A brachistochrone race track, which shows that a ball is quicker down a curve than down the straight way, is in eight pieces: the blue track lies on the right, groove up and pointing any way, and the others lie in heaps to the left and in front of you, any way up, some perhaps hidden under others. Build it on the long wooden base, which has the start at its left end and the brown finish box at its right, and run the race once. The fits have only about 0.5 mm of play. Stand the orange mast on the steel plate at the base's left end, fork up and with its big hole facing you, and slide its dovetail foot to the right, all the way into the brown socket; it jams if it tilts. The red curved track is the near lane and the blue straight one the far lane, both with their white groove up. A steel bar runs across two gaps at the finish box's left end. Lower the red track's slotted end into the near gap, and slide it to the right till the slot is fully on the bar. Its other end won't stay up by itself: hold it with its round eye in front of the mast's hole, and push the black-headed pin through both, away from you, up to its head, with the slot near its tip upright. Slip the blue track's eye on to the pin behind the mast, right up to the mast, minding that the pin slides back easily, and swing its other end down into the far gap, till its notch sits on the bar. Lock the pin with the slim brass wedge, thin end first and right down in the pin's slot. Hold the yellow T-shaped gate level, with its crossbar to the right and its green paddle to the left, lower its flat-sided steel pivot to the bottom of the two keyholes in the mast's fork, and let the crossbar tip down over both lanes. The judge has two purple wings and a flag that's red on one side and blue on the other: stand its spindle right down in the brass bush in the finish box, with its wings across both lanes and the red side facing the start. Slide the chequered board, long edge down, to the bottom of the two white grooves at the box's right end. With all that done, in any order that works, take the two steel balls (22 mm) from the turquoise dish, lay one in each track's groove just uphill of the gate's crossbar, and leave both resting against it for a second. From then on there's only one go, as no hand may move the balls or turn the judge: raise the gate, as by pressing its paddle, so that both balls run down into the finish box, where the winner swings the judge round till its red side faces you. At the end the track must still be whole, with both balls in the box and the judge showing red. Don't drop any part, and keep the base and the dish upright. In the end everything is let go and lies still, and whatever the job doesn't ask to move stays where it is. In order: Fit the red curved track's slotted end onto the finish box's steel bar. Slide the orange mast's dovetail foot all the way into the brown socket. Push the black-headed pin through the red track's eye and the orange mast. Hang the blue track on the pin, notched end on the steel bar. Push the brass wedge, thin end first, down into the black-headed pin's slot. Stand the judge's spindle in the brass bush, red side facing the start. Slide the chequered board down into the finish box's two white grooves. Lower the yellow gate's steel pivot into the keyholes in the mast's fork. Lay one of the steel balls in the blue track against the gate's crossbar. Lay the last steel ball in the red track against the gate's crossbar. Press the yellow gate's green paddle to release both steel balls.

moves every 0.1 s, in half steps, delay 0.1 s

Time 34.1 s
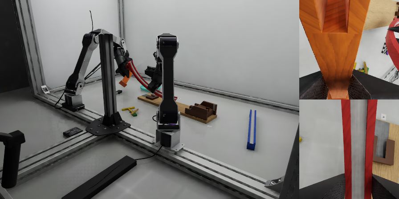C521 R505606551480588544555473579028 L467595585537577449547437439020

L529504504513526475490
L528502501515526476490
L530502502515526476490
L530502502515526474490
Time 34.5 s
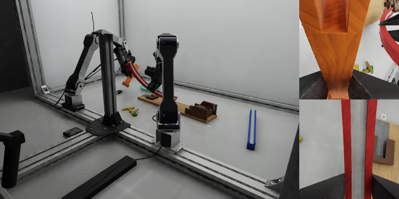C521 R505606551480588544555473579028 L472595585541575449523437426020

L528502501515526474490
L528502501515526476490
L529502499515526476490
L529504499515526474490
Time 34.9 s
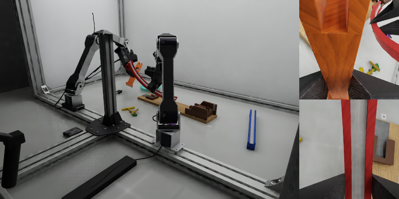C521 R505606551480588544555473579028 L477594585545573449497444417020

L529504499515526474490
L528510501515524476490
L527516498515524476490
L528522497515524474490
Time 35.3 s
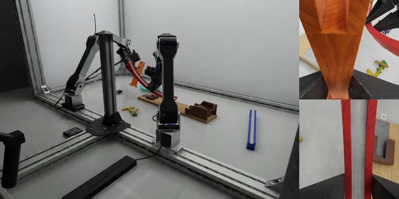C521 R505606551480588544555473579028 L482595585549571448473456414020

L528526497515524474490
L527528494515526476490
L525528493515526476490
L525526493515524476490
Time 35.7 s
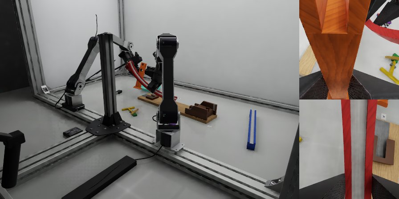C521 R505606551480588544555473579028 L488598584552567447450474417020

L522522494514520478490
L515518496508514486490
L512518497507512488490
L512516497508512486490
